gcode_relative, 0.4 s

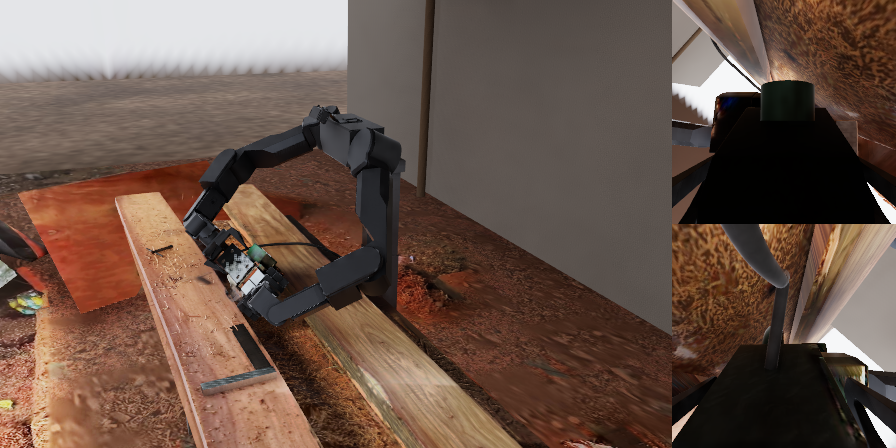R 486 -23 135, -57 63 -53, -72 -8 69, 98. L 456 197 124, -18 -94 -30, 72 8 -68, 97. Base. Camera 808 1736 898, -33 -88 -34, -94 35 0

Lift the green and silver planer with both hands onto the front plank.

T1 G91 G1 X2.5 Y0.4 Z-2.2 A-0.9 B0.0 C-0.8 S56.9
T2 G91 G1 X0.2 Y-0.2 Z-1.2 A0.2 B0.4 C0.3 S56.4
